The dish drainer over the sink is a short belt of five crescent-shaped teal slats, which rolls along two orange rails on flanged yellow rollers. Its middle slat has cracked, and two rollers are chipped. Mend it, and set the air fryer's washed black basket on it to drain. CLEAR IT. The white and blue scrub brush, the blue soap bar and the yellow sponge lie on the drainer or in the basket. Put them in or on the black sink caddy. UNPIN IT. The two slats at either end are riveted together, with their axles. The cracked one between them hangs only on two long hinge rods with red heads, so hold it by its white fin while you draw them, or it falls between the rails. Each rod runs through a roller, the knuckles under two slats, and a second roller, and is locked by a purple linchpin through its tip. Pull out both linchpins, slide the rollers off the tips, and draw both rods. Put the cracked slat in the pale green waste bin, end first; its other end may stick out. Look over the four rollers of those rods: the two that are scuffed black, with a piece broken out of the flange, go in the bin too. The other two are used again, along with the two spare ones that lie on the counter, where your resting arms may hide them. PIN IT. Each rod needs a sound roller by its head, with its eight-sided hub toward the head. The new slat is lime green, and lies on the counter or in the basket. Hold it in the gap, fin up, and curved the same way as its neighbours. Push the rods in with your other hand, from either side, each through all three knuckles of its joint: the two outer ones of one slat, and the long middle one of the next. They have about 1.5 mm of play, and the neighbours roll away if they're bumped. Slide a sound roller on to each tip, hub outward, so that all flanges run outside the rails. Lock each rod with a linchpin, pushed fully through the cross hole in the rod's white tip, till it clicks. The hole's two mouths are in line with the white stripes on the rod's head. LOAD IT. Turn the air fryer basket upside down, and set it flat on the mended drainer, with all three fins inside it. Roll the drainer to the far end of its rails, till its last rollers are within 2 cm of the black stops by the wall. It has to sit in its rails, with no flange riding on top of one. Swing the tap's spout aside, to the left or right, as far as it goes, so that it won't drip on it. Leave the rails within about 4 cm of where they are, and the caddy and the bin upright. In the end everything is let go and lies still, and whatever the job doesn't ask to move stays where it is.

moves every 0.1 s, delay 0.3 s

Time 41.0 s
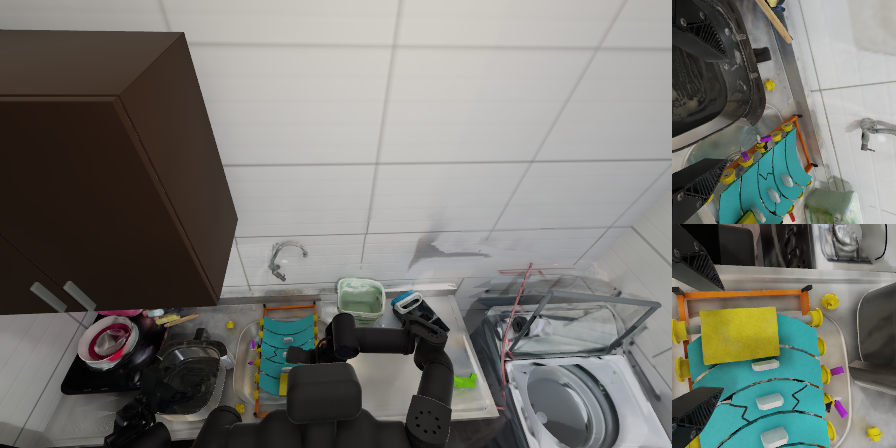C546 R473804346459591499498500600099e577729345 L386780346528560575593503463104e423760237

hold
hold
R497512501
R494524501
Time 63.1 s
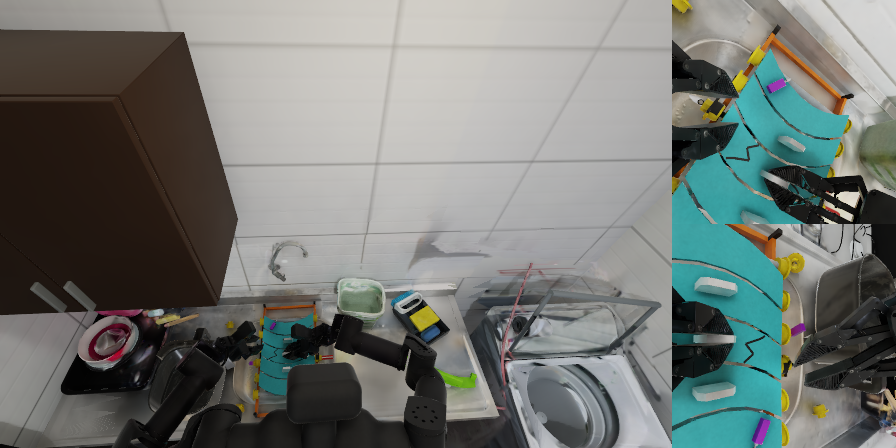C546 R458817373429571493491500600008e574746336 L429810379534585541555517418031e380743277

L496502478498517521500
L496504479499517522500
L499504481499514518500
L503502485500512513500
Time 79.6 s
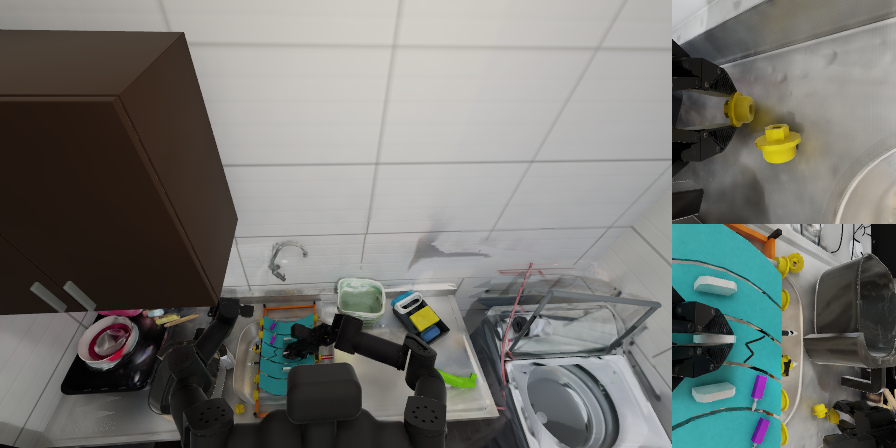C546 R458816373430571493491500600008e574746336 L367831418451585518504523403032e402742327

hold
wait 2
L501482501
L502465501
L504463505502500498500
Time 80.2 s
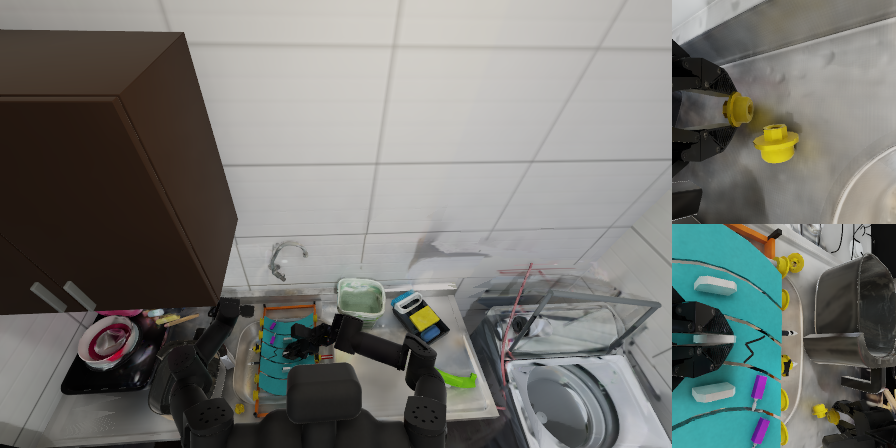C546 R458816373430571493491500600008e574746336 L367831418451585519504523403032e402741327

L509470507502500497500
L528470510503500493500
L542466513504501490500
L549472501504502489500
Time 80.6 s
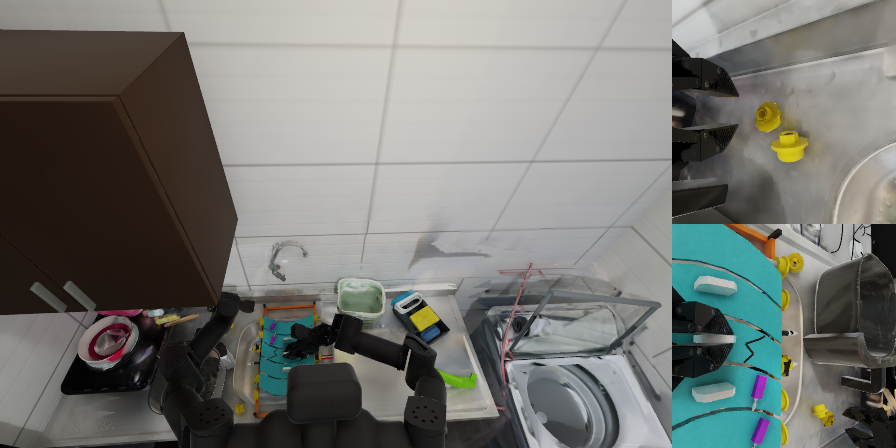C546 R458816373430571493491500600008e574746336 L371819419453586519504523403032e396738325

L549481486504502489500
L549497467503502489500
L548505457503502489500
L543515447502502489505
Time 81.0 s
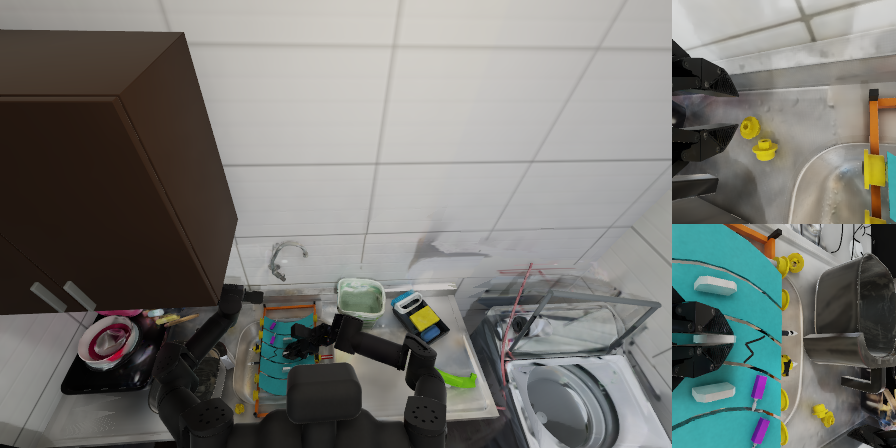C546 R458816373430571493491500600008e574746336 L388809421465591524505528404032e393737323

L539519444503502489505e484514454
L533523440502502489500e485512451
L531526438502503490500
L522523447501502492500
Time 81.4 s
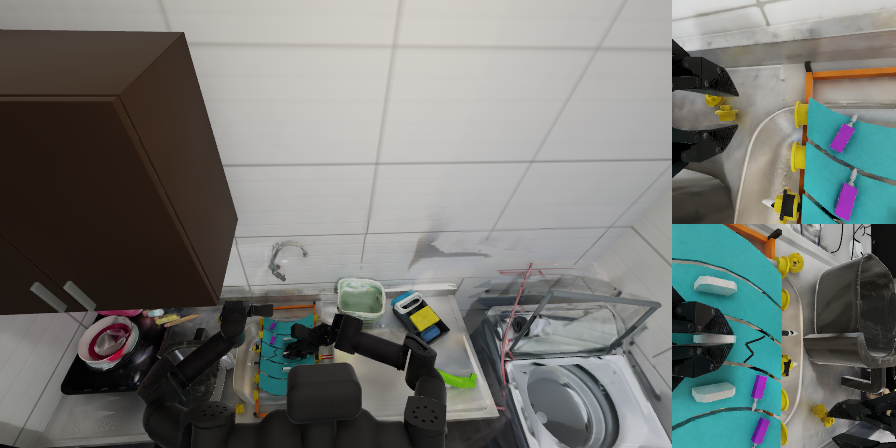C546 R458816373430571493491500600008e574746336 L410810402483593531507533406035e386741308

L517520455499502494500
L506511476
L500505489
L497500499
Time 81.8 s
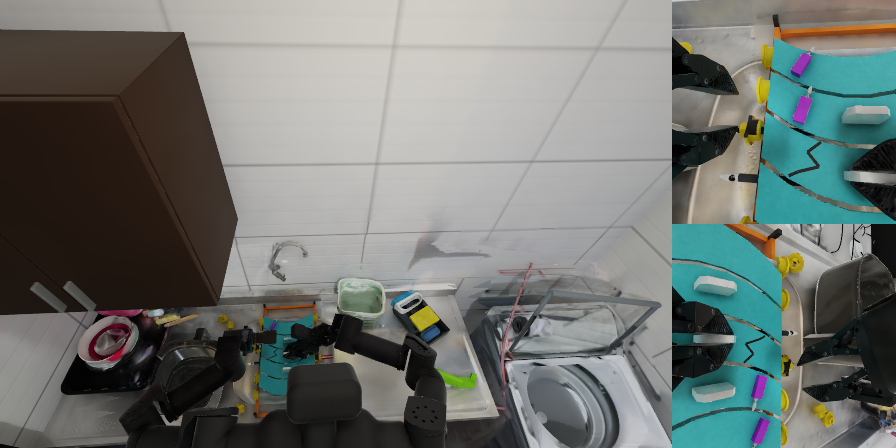C546 R458816373430571493491500600008e574746336 L421818383496594535508535407036e382743294

L497499501
L498499501
L498499500
L498500500
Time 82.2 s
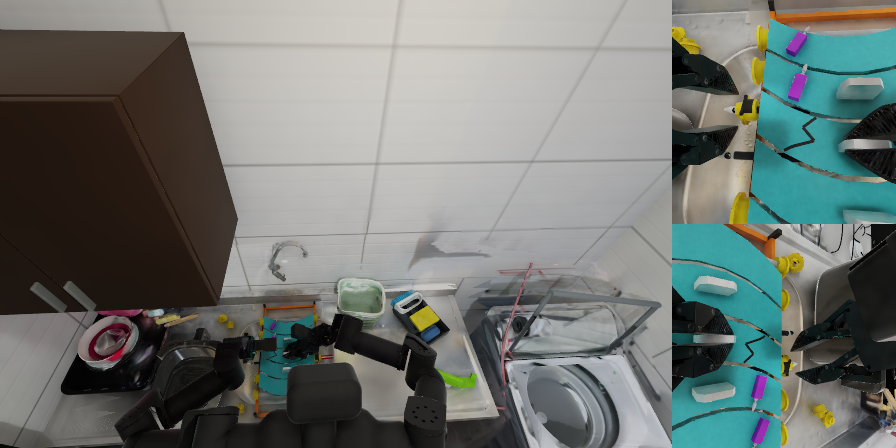C546 R458816373430571493491500600008e574746336 L421820380496594534508534406036e381743291

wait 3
L498509503501499499500
L497517506
L499522505
L501521505
L502513502499500500464
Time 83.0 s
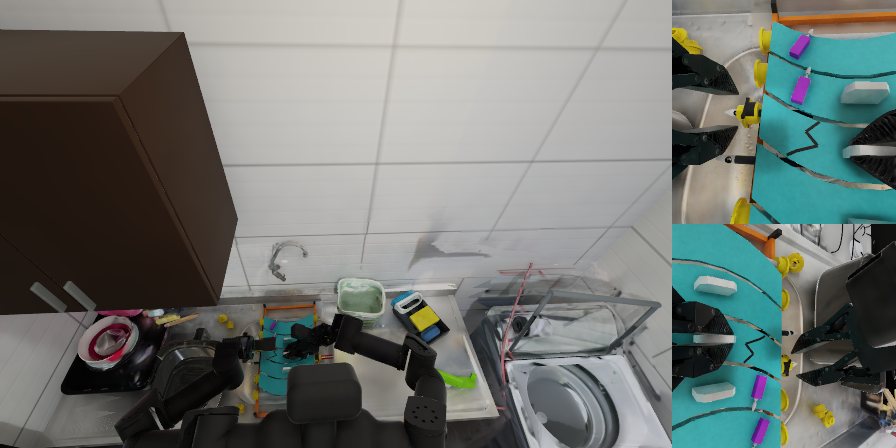C546 R458816373430571493491500600008e574746336 L420822382496594535509535407036e381744290

L502504500499500500464
L503500501500500500474
L502501500500500500482
L502501500500500500482
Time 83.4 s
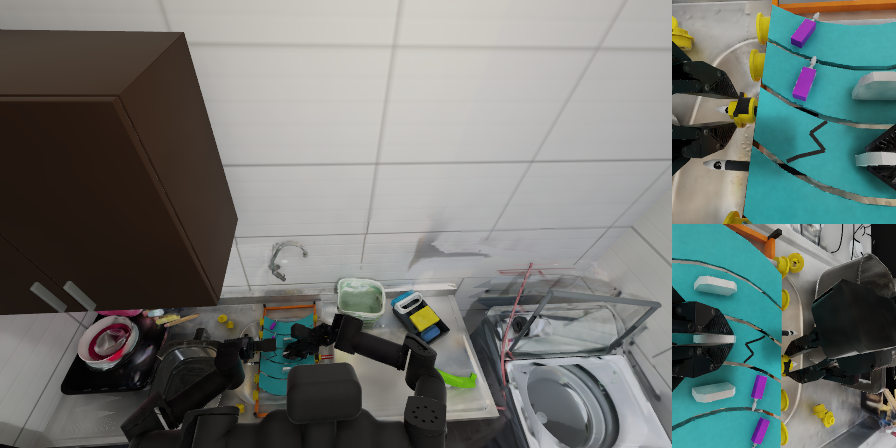C546 R458816373430571493491500600008e574746336 L419827383496594534509535407020e383746291

L501501500500500500482
hold
hold
hold
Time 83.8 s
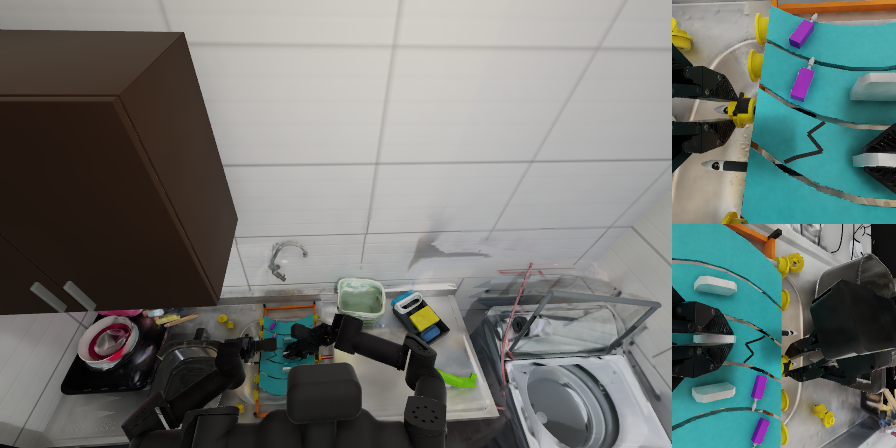C546 R458816373430571493491500600008e574746336 L420828383496594535510535407020e383745290

hold
L490500499
L479500497
L466500496
L462500495
L473500497
L486500498
R500500500500500501514 L497499499
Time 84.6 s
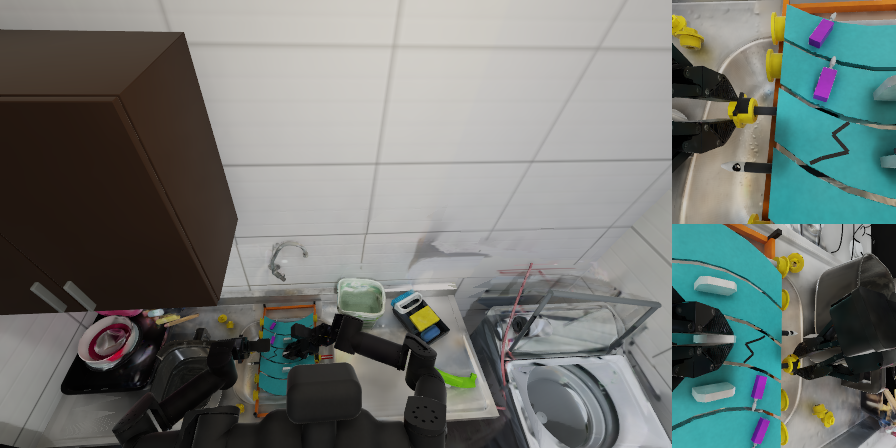C546 R458816373430571493491500600008e574746336 L412828382497594535509535407020e380743289

R500500500500500501514 L497497500
R500501500500500500512 L498487501
R501500501500500500505 L500477501
R501500501 L513467500500502495490
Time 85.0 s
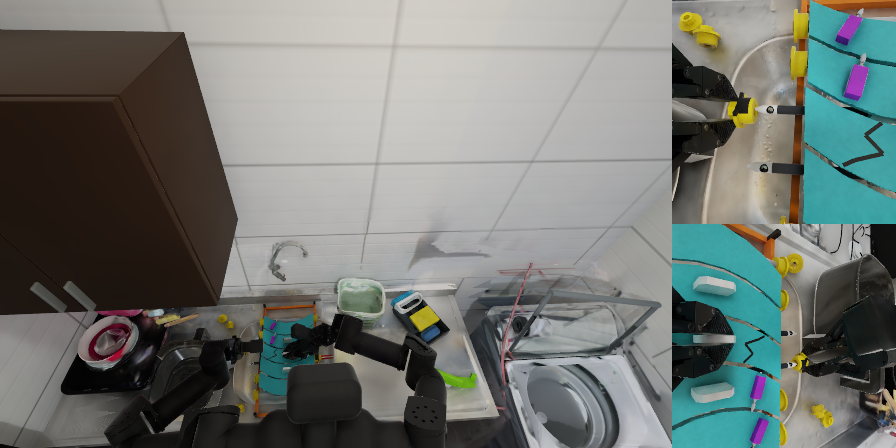C546 R457816373429570493490500600016e574746336 L407828381496594534510534407020e377739287

L527462499499505490490
R509484500 L539456499499507486490
R519468500500501500500 L546453498498507484490e496494497
R528458503498507502500 L553461497498507483490e504507498
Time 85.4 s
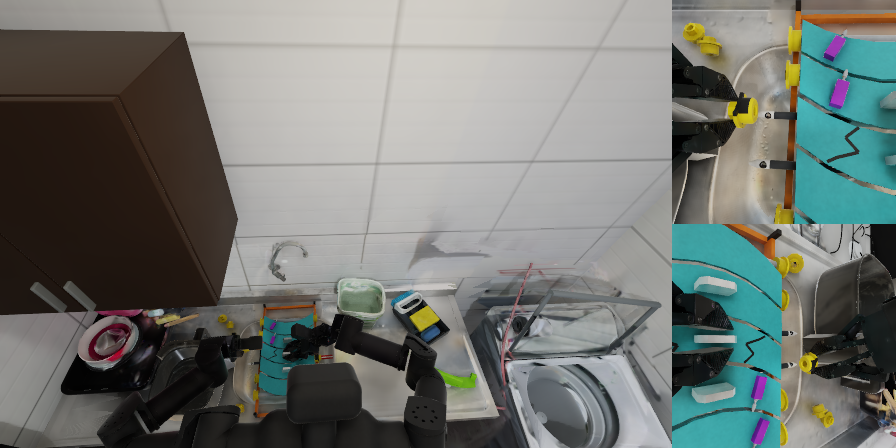C546 R458816373429570493491500600020e576745335 L413817381504594533509532406020e375736287

R533458502495511504500 L560471497499506482490
R542457500493516505524 L567484494498506481490
R547454499492519506524 L571491495498506481490
R541460499493516506520e539498468 L573493494497506481490
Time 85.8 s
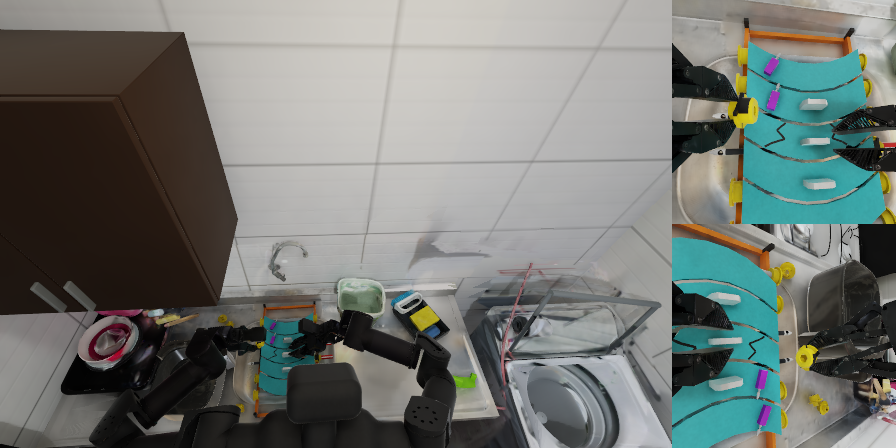C546 R468803373427568496499505600020e587742332 L434803378529592527508526404020e376737287

R533469500495512504508e528499472 L572491494497506481490
R516484498497507503500 L558490496498505485490
R505495500 L546492497498503488490e523523504
R499500498 L525495499499502493490e514515501
